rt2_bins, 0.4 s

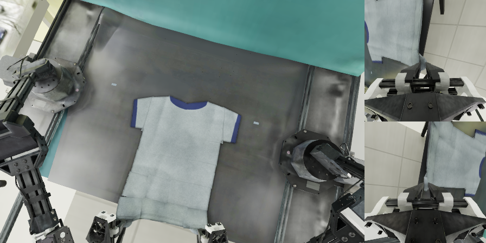R -319 -167 77, 23 44 -87, 92 18 34, 12. L -364 62 76, 41 -30 -86, -91 -19 -37, 12. Camera -167 -59 804, 22 6 -97, 29 -96 1

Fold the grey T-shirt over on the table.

0 128 127 127 126 129 130 168 128 128 128 128 128 129 168
